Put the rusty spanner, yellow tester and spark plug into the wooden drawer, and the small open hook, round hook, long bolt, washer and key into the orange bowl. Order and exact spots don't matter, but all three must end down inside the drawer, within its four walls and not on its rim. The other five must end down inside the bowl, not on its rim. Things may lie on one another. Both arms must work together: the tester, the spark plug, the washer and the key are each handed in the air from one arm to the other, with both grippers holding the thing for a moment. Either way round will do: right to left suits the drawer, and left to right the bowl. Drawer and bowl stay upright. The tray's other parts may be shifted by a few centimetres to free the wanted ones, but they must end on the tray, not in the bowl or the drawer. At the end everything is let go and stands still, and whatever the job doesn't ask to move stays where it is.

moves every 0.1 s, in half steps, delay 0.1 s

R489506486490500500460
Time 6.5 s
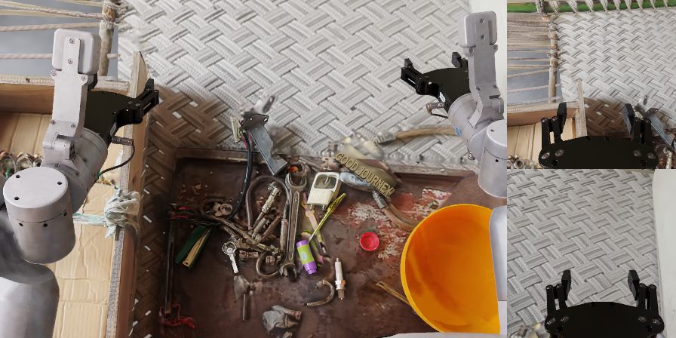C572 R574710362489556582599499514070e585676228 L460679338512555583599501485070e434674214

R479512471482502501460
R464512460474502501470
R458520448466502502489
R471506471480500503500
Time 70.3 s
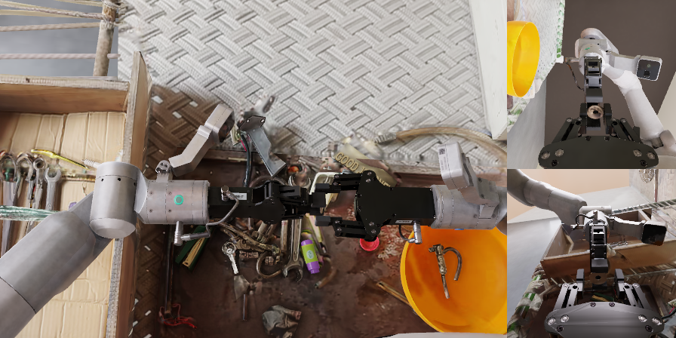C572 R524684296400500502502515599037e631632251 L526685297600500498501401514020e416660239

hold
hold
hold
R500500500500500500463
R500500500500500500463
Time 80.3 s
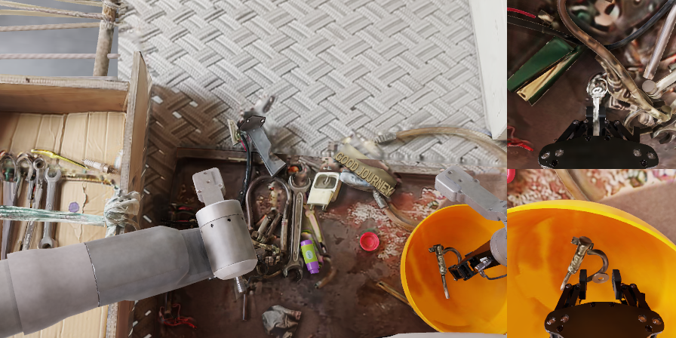C572 R589744286488599499582510556031e638627243 L496749285500600500595500531006e426655260

L500498500500500500506
hold
L500500500
L500502500
L500504502
L500500500
L500500500
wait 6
R500500500500500500495 L496492494500500500490
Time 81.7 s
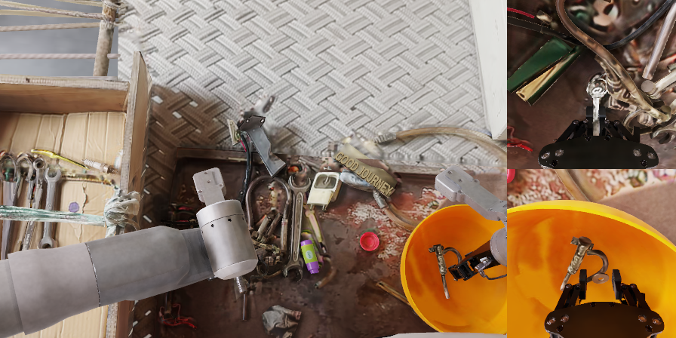C572 R589744286489599499582510556031e638627243 L496749285500600500595500531006e426655260

R500500500500500500495 L491486488
R498490498498502502500 L492458490
R498482498496504506500 L496436496
R498480502498504506500 L502440508
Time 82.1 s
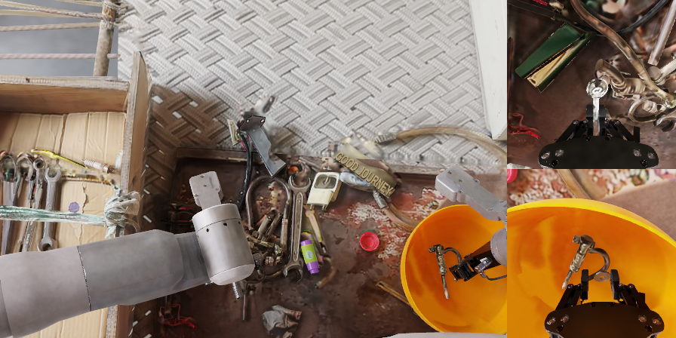C572 R589743285487599497582512555027e638626243 L495744282500600499595501531005e424654259

R496458504498508510500 L513458511503504488495
R492436502495512518500 L523468511505506480495
R496426506495514520500 L523468511505506478495
R500454506498508510500 L514480507501504488495
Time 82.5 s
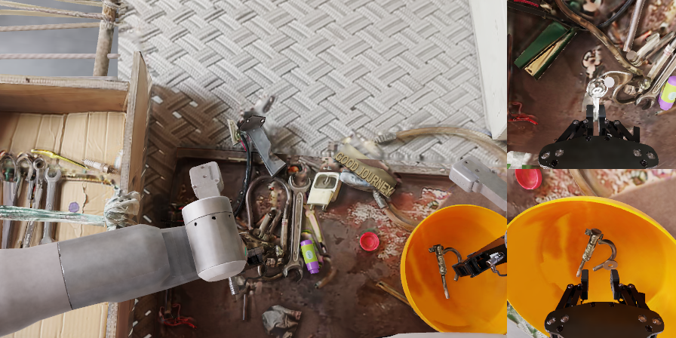C572 R588734285477597495584522549027e641622239 L499735284510600501596491527005e420651259

R490454506497508512500 L516482509501506486495
R476440503493514520500 L529474511505508478495
R482438511495514520500 L525474513505506478495
R469448513495514520500 L529474511505508476495
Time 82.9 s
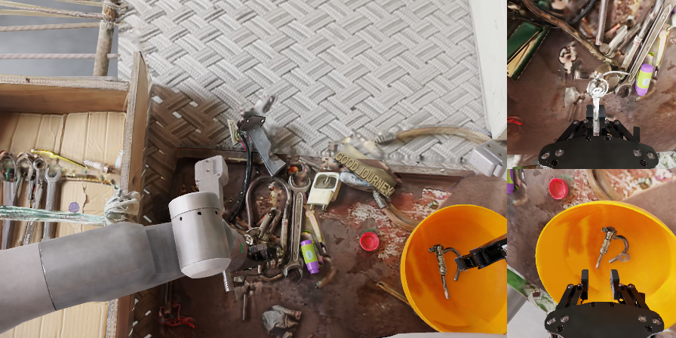C572 R585725285467594493585533542027e643618236 L503732285521598502595479523005e417649257

R451454516493516522500 L533470510505510472495
R457466514495512518500 L524476509503508478495
R453480516495512516500 L520478509503506482495e493512476
R439484519495514518500 L526476509503506478495e495516472
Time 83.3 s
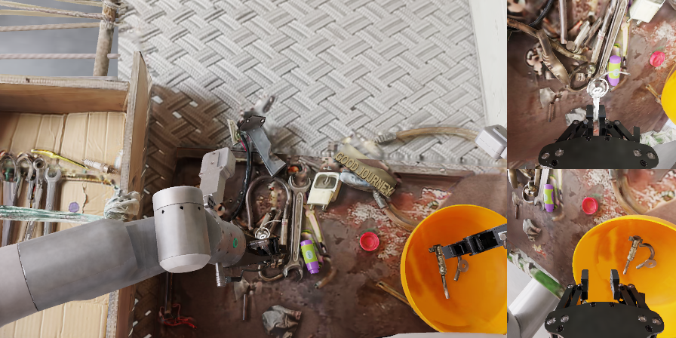C572 R576715288452587493582548530027e643617235 L510726287540592503590460515005e413648255

R431488519495512520500 L530478507503506476495
R431490517493512520500 L526480509503508478495
R431490519493514520500 L527480511503508478495
R429490519493512520500 L527480513505506478495
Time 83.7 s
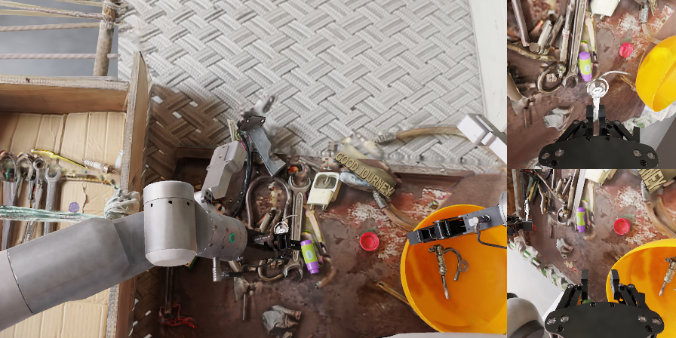C572 R562712292439579494577561520027e641620239 L517721288556583501583444509005e412649251

R456496510497508512500 L514488509503504488495e501514486
R456496510497508512500 L514490507501504488495e505516486
R441492515493512516500 L528484507503506480495
R429490519493512520500 L530480509503508476495
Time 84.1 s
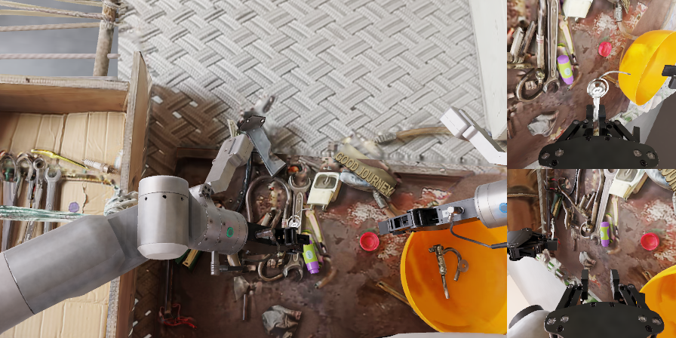C572 R550711295430571497570570511027e639624243 L522718289566575501575434504005e412651249

R456494510497506512500 L518488507501504486495
R454498508497508512500 L512492507502502492495
R443498515495510514500 L516488505503504488495
R438500511495508514500 L516488507503504488495
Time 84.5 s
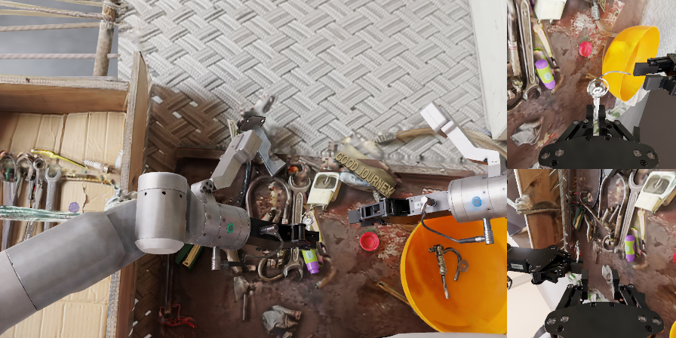C572 R541710297423564499564577505027e636627246 L526716290573568499568427501005e413652249

R466500508498506508500 L508496506502502494495
R474506503498502504500 L502498504e506510494
R472510503498502504500 Le504508494
R468512503
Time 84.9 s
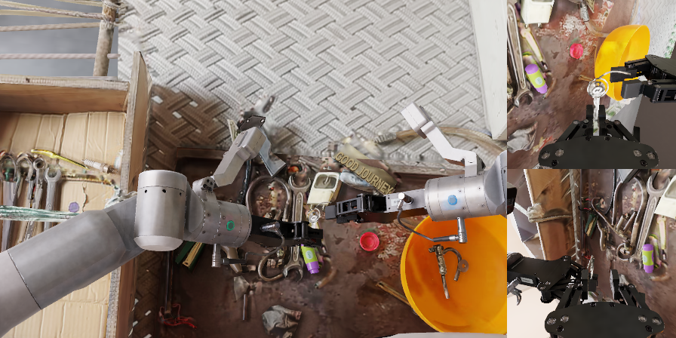C572 R532710299419559501559581500027e633631249 L528715291577564499564423499005e414653249

R476510501
R482508501500502502500e492518498
R486508501e492518496
R488510501
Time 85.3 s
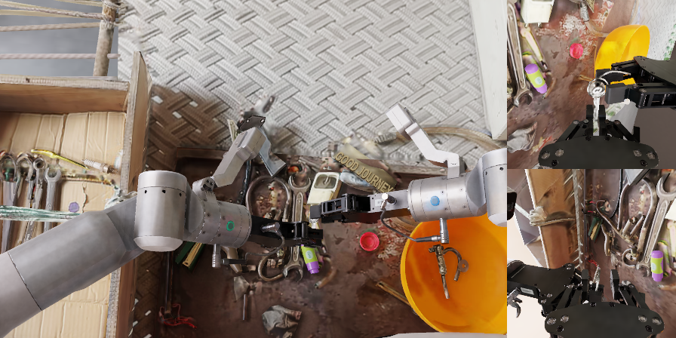C572 R527712299418557501557582499027e630634251 L528715291577564499564423499005e414653248

R488508501
R488508501
R488508501
R494506500
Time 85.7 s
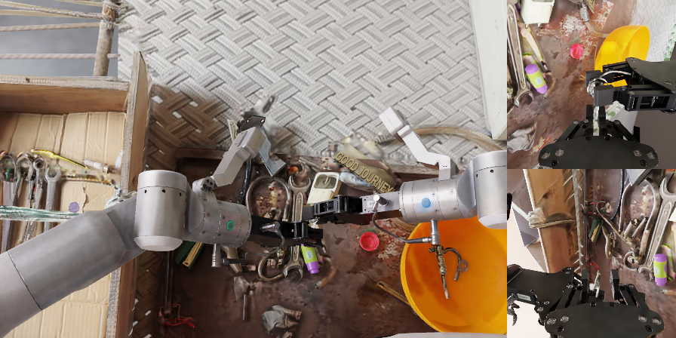C572 R524714300418557502557582499027e629636251 L528715291577564499564423499005e414653248

hold
hold
hold
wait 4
R500500500500500500473
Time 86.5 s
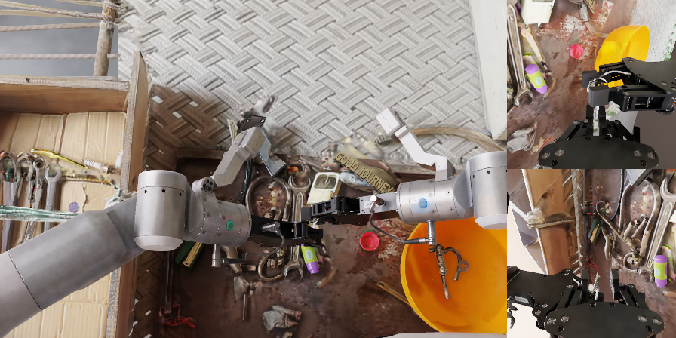C572 R524714300418557502557582499027e629637252 L528715291577564499564423499005e414653248

R500500500500500500473
R500500500500500500485
hold
hold
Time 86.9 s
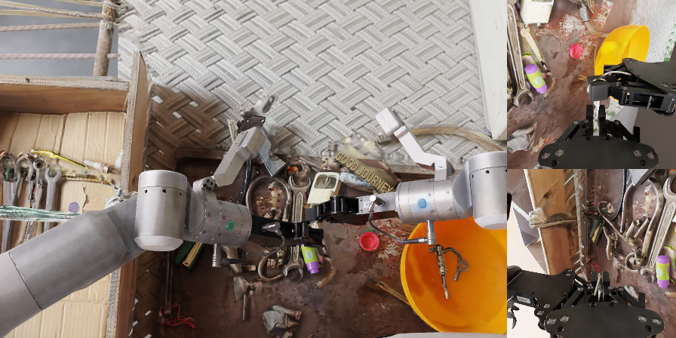C572 R523714299418557502557582499005e628637252 L528714291577564499564423499005e414654248

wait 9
L500500500500500500527
L500500500500500500527
L502500500500500500521
R496498498 L502500498500500500505
R498498498
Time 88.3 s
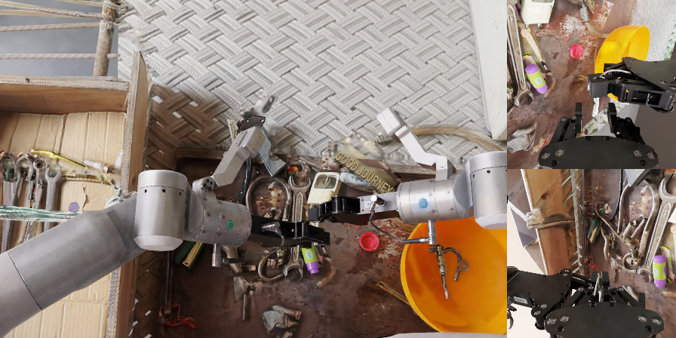C572 R524715300418558502558582499004e629637252 L528714291577564499564423499031e413653248

R498498500
R498498500
R500498498 L486490501
R500496498 L474478499
R530498489500498492497 L464478504500500504500
R557498481501496486497 L464480506500500508500
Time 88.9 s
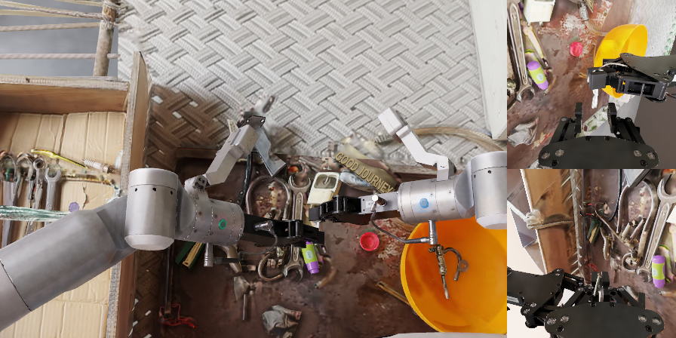C572 R526715299419559502559581499004e629636251 L524712291576564499564424499031e411651248

R557496485501498486497 L472484505500500508500
R557496485501498486497 L488500507501502512500
R561496481501498486497 L498516508501502516500
R571498483503498484497 L506520508501502516500e525520513
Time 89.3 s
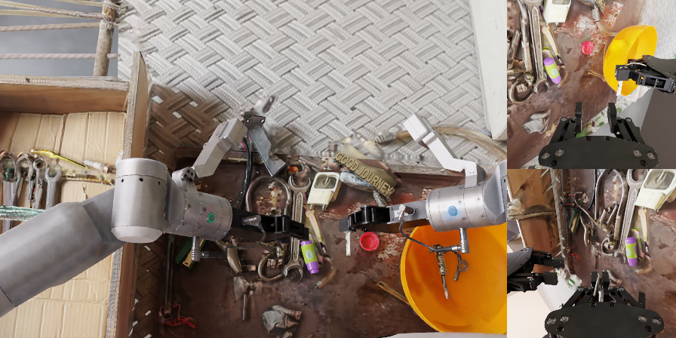C572 R536715296425566501566575501004e634631247 L519710292572570499570428499031e409649248

R545496488502498490497 L504514506500502510500e520518505
R543496488502498490497 L506514504500502510500
R555496481501498486497 L502524506501500518500
R571498481503498482497 L508522508501500518500
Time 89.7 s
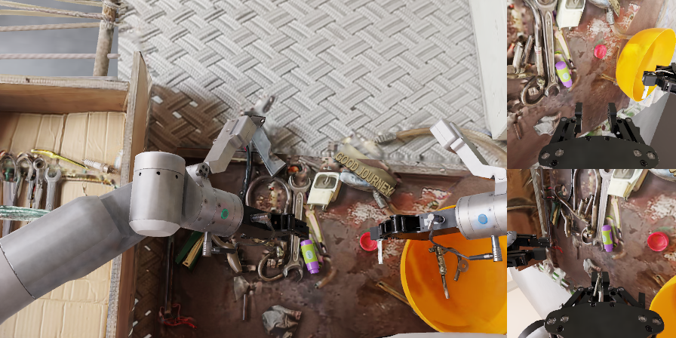C572 R547715293431573500573569503004e638626242 L519714293564577498577436497031e413651250

R545496488501498488497 L508512504500502510500
R543496488502498490497 L506514504501502512500
R555496483501498488497e514484465 L502522506501502518500e533520510
R569498481501500484497e516480459 L508522508501502518500e539524512
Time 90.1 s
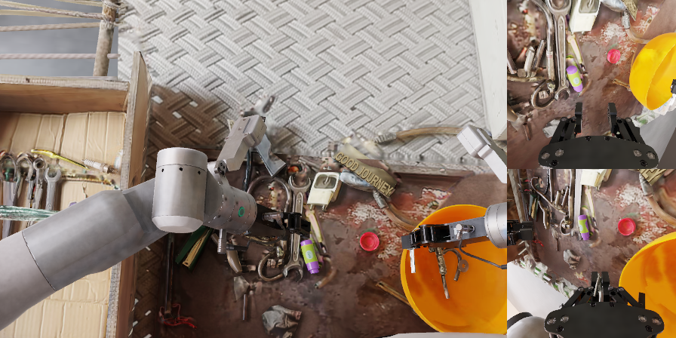C572 R561715289441581501580559505004e642621236 L520719295553585499585447496031e418653254

R543498486502500490497 L510514504498500510500
R543498486502498490497 L508516504500500510500
R557498483501496486497 L502522508501502516500
R569498483503498482497 L506524506501502518500
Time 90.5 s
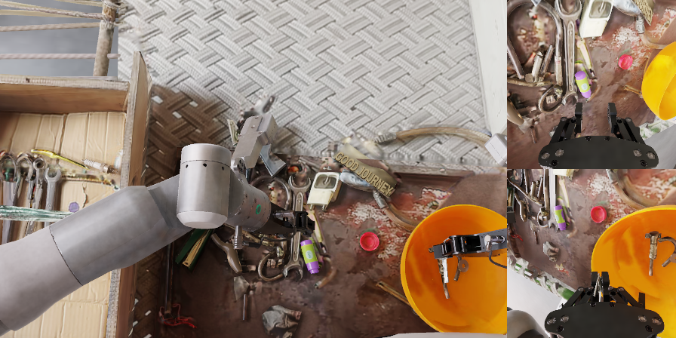C572 R573716286449586501586551506004e644618230 L520723296544590499590456496031e424656256

R542496490502500490497 L506514506501500512500
R539506488501498488497 L506518506501502514500
R553518483503496482497 L504526510501502522500
R547516484501498484497 L508522508501502518500
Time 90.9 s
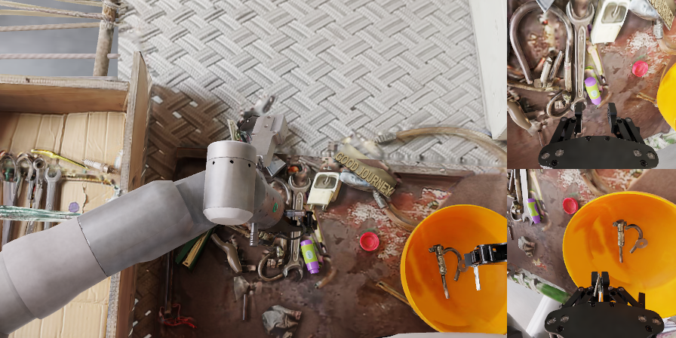C572 R584717283459591502591541508004e645614226 L521727298532595499594468495031e430657260

R531534485501498484497 L508522508501502518500
R525556487501496480497 L504530510501502524500
R511548485499498484497 L508522506501502518500
R498550492501498488497 L508518506501502514500e533486528
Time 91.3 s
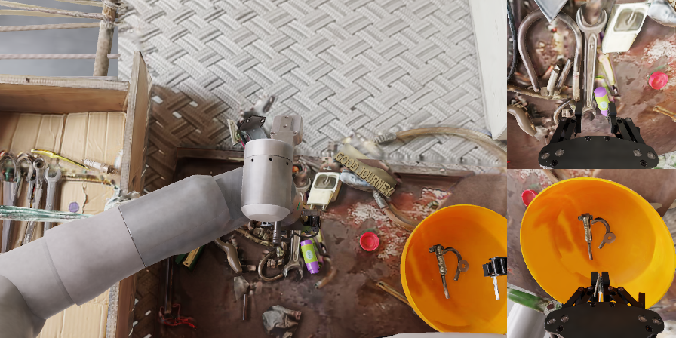C572 R592725281472596503596527510004e645615226 L521732299518598499598482494031e439658265

R492556494501498488497 L502520508501500516500e533482530
R490556490499498488497 L504516510503502516500
R492544494500498490497 L504514506501502512500
R492528494 L504510504500502508500
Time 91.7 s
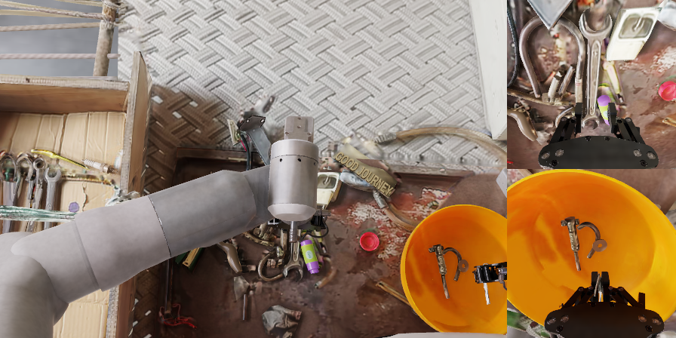C572 R592735280482598504598518511004e644620230 L522736300508600499599492493031e446656269

R494524496500498496497 L502508504
R496524498 L502506502500500504500e511484518
R494522498500498496497 L500506502500500506500e511482520
R494516498 L500502506502502506500
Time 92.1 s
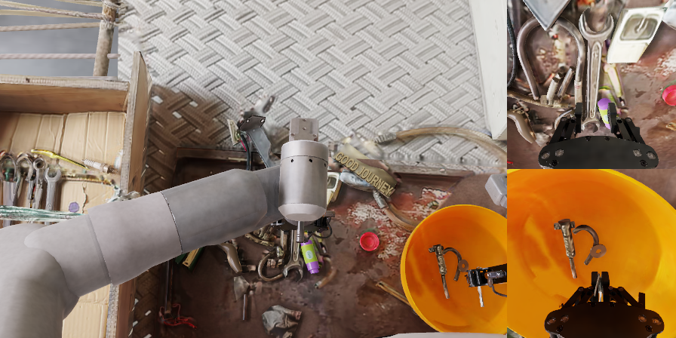C572 R592740279485599504598515512004e642623232 L522738300504600499600496494031e448655271

R492514498500498498497 L502504502
R496516498500500496497 L502504500500500502500
R494516498 L500504502500500504500
R494514496500498498497 L502504502
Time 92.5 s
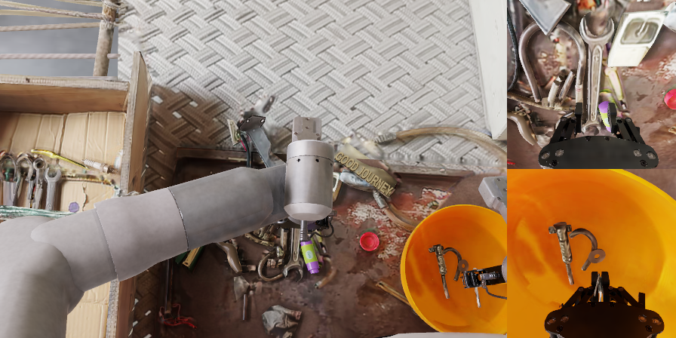C572 R592743279488599504599511512004e641626234 L522738301501600500600499493031e450654272

R496506498e498512496 Le506490510
R496502498e498510494 Le502490508
R494500500
R496500500
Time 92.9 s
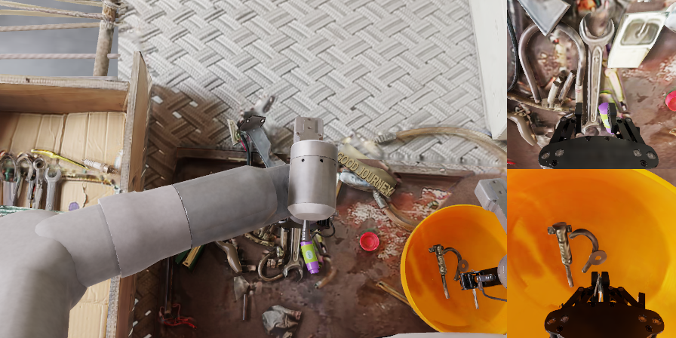C572 R592745279490599504599510513004e641627234 L522739301500600500600500493031e451653273

R496500502
R496500502
R494498502
R494498500
R494498500
R494498502
R496498502
R496498502
R496498502
R496498502
R496498502
R496500500
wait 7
R500500500500500500521 L502504500500500500492
R500500500500500500521 L504508500500500500492
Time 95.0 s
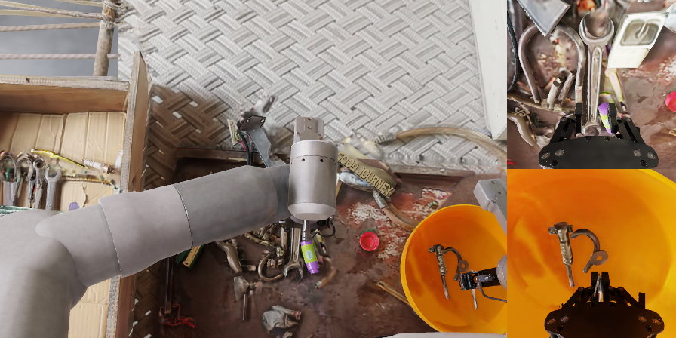C572 R591745279489599504599510513006e641627234 L522739302500600500600500493030e452653273

R500500500500500500516 L506512498500500500494
L508514496
R500500500 L506512496
L504512498
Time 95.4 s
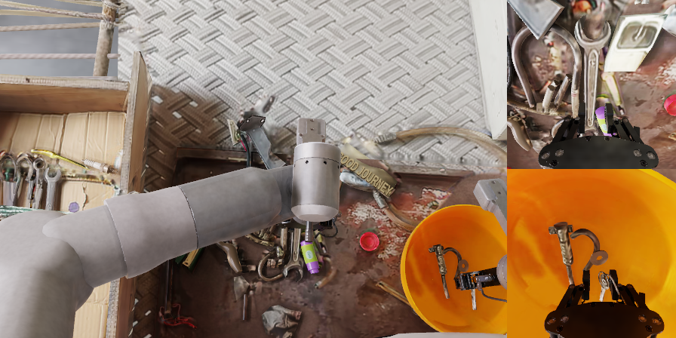C572 R591745279489599504599510513023e641627234 L524741302500600500600500493023e453653273

R500500500 L502516498
L500514496
L500514496
L500516498
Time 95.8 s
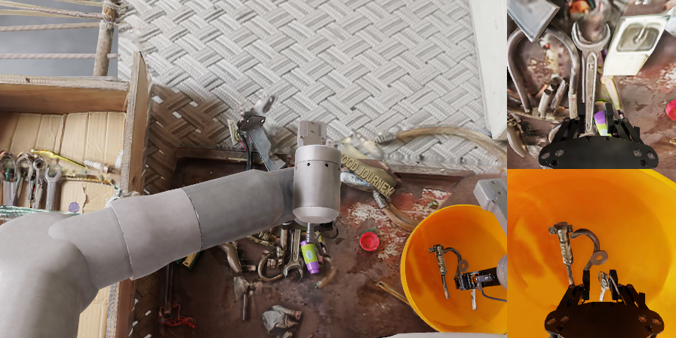C572 R591745279489599504599510513023e641627234 L524743302500600500600500493023e454654273

L500514496
L496510496
L494508496
L490506498
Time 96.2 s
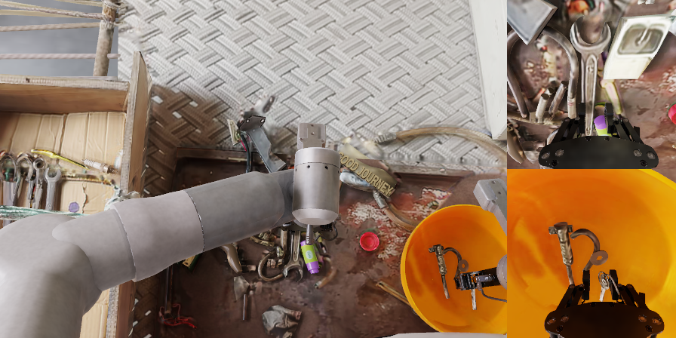C572 R591745279489599504599510513023e641627234 L524745302501600500600499493023e455654272

L486504499
L490504498
L494506498
L494510498
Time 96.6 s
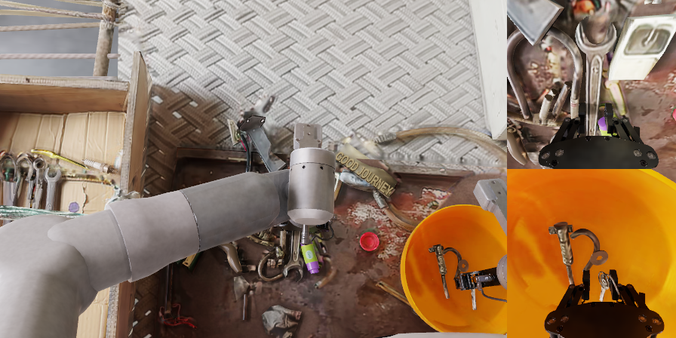C572 R591745279489599504599510513023e641627234 L523746302501600500600499493023e454654272

L496512498
L498512496
L500510496
L500508496
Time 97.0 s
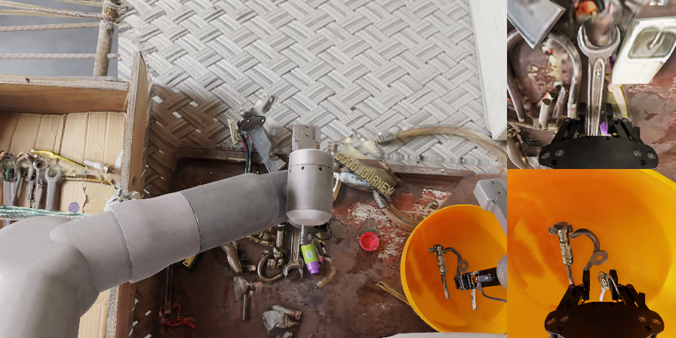C572 R591745279489599504599510513023e641627234 L522748302500600500600500493023e454655272

L500506498
L500504498
L500504498
L500500500
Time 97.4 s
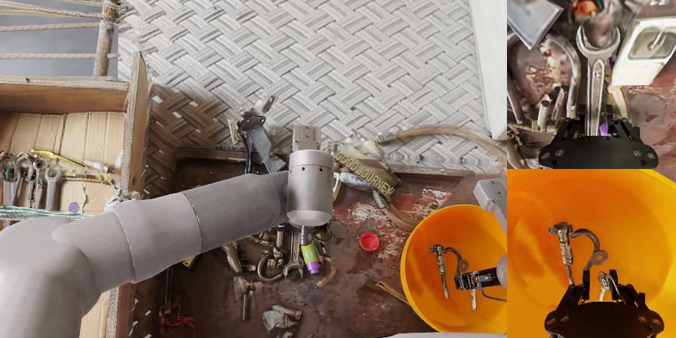C572 R591745279489599504599510513023e641627234 L523748302500600500600500493023e455655272

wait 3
L500500500500500500477
L500500500500500500477
L500500498500500500483
L500500498500500500483
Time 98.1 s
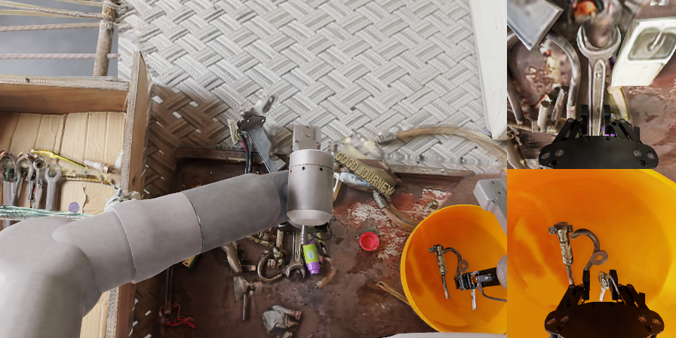C572 R591745279489599504599510513023e641627234 L523748302500600500600500493017e455655272

L500500500500500500483
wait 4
R498484502502500504500 L500472500
R496470502502500510500 L500442500
R496442508505498516500 L495414514503496488490
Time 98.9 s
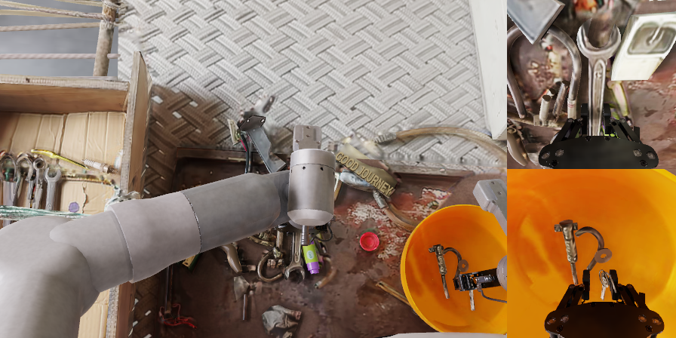C572 R590743279486599504598513513023e641626232 L522745301500600499600500493017e452654272

R495422512507498520500 L487402523505492478490
R495418514509498520500 L472402533505490470490
R495422512509498520500 L470406537506488464490
R486432511507494516500 L466410540506486464490
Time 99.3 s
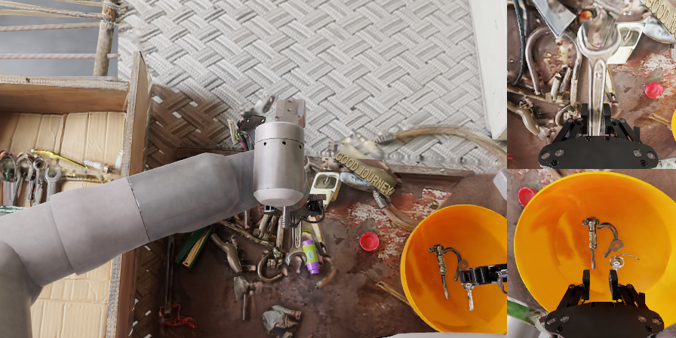C572 R587729280471596508595527516023e645618226 L520726305518598502598482498017e438649272

R482444509506490510500 L466410536504486466490
R470460507506486506500 L462422534505484470490e428492455
R468472505504486502500 L459434532507484474490e438500451
R472482505504488502500 L469458517503488482490
